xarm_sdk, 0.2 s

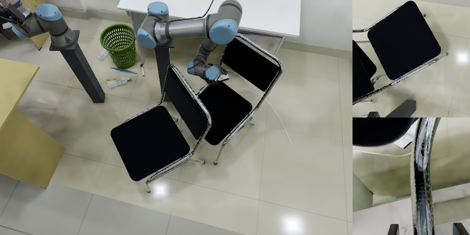R -72 -689 -225, 66 -26 -71, 45 89 10, 52. L -444 173 483, -11 -34 -93, 0 94 -34, 87. Camera -1128 -422 1146, 44 2 -90, -1 -100 -3
right.set_servo_cartesian([-71.5, -689.0, -224.7, 172.0, 44.6, 147.6])
right.set_gripper_position(507)
left.set_servo_cartesian([-443.9, 173.1, 483.5, -160.0, -5.9, 177.7])
left.set_gripper_position(844)

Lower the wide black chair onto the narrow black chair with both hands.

right.set_servo_cartesian([-83.2, -686.4, -210.6, 172.3, 44.7, 147.8])
right.set_gripper_position(512)
left.set_servo_cartesian([-455.4, 163.6, 411.2, -161.2, 1.1, 178.8])
